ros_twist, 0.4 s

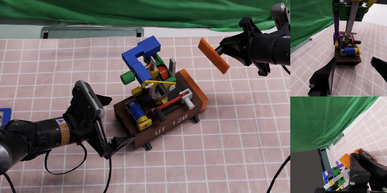R 524 -159 180, 50 66 -56, -33 -46 -83, 18. L 364 85 117, 46 -73 -50, -85 -53 0, 97. Camera -1 14 861, 49 1 -87, 3 -100 0

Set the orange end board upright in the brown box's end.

right_twist: {linear: {x: -0.012, y: -0.035, z: -0.116}, angular: {x: 0.22, y: 0.37, z: -0.10}}
right_gripper: {position: 0.000}
left_twist: {linear: {x: 0.000, y: 0.000, z: 0.000}, angular: {x: 0.00, y: 0.00, z: 0.00}}
left_gripper: {position: 0.097}
